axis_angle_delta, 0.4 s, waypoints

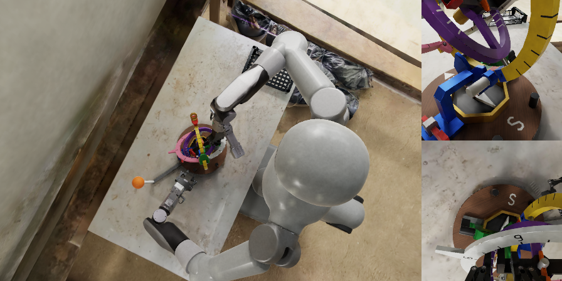R 304 -24 220, -5 33 -94, 56 79 25, 24. L 354 153 63, -13 -86 -50, -99 15 0, 31. Camera 256 127 1434, 6 -12 -99, -91 -42 0

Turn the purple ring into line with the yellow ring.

right position: 0.1 -0.5 1.5; gripper: 2.5
left gripper: 3.2
